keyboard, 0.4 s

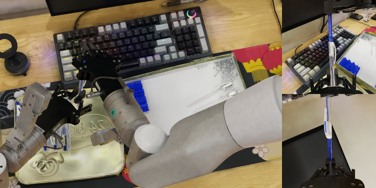R -104 825 383, -45 27 85, -87 -35 -34, 5. L -137 944 334, 55 35 76, 82 -6 -57, 8. Camera 1075, 0 94 33, 100 0 0

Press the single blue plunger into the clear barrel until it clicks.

R> f1 s1 x5 L> x8
